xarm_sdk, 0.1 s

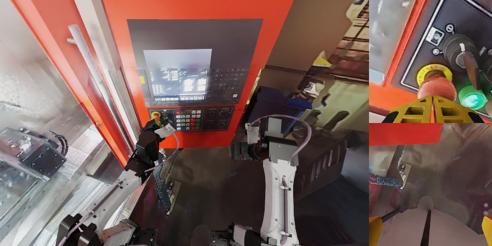R 276 -261 1363, 48 3 -88, 4 -100 -1, 94. L 405 132 1405, 100 7 -3, 1 -47 -88, 0. Camera -69 -20 1936, 66 2 -75, 2 -100 -1
right.set_servo_cartesian([276.2, -261.5, 1362.9, -179.4, -28.9, 1.8])
right.set_gripper_position(850)
left.set_servo_cartesian([405.2, 132.3, 1404.7, -91.6, -27.9, -85.4])
left.set_gripper_position(0)

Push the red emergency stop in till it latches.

right.set_servo_cartesian([276.3, -261.5, 1363.1, -179.4, -28.9, 1.8])
left.set_servo_cartesian([387.6, 133.3, 1378.6, -91.1, -29.0, -85.9])
